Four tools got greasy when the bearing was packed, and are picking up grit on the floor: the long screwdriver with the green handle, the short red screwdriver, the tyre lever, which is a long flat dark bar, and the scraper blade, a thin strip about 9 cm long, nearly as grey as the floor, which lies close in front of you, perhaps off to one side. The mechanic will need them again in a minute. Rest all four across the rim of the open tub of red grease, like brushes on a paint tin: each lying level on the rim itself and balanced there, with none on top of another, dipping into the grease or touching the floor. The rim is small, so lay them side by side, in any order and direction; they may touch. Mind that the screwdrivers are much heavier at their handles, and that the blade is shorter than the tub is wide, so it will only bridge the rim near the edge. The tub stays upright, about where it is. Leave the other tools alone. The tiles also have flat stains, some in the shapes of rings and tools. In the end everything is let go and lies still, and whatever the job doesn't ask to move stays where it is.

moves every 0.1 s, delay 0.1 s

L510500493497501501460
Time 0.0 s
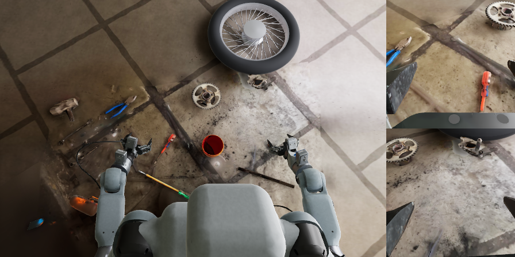C572 R597817340478559578596500527102e614751194 L435815344523556580596500472102e423757194

L519501485495501502460
L526499482494502502460
L527499481494502501467
L526498483495502502479
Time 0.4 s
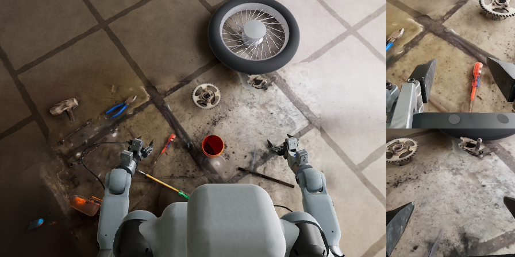C572 R597817340478559578596500527102e614751194 L442815339523562575596500471056e423755192

L526500481494502502490e494493495
L526500482494502501500e492493497
L526501481494503502500
L526503481494503502500
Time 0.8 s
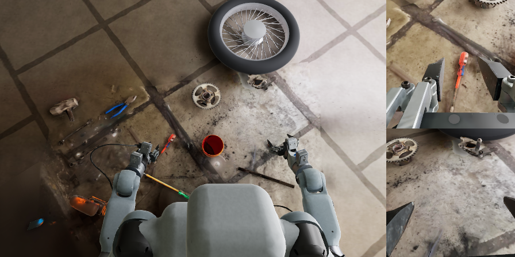C572 R597817340478559578596500527102e614751194 L451816332522569569595500469041e422753190

L525504482494502502500
L525506483494502502500
L526508482494503502500
L525511481494503503500
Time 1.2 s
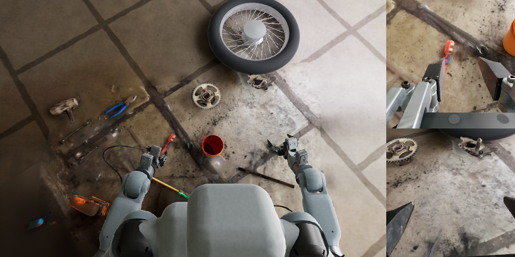C572 R597817340478559578596500527102e614751194 L461818325522576562595500467041e414750194

L525511481494503503500e465486534
L524512483494503503500e471490536
L523512484494503502500
L524514484494503502500
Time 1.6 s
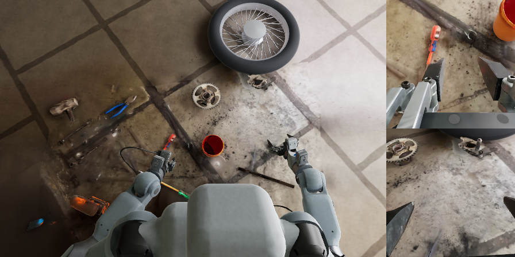C572 R597817340478559578596500527102e614751194 L470823318520582554594500465041e400745206

L521515485494503503500e489501534
L521516485494503503500e492502535
L520515485494502503500
L521515484494502503500
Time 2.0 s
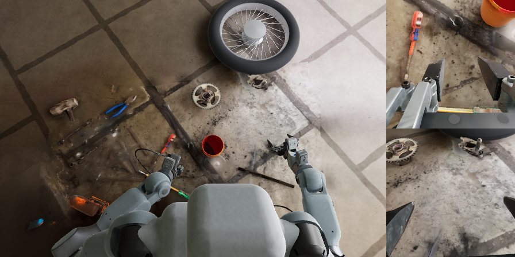C572 R597817340478559578596500527102e614751194 L478829311518587545593500462041e397746219

L521515485495503502500
L521516485494503502500
L520517485494502503500e507510531
L521515487495502503500
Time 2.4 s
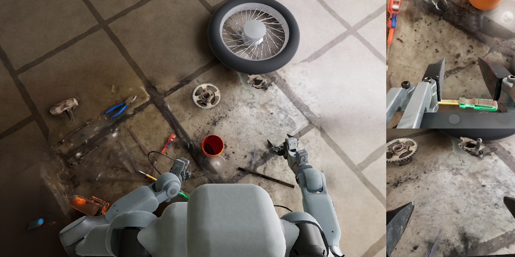C572 R597817340478559578596500527102e614751194 L487836305517591537592499460041e399750228

L520516485494502503500
L520516484494502503500e513511526
L519516486495503504500e514511527
L520516486494503503500
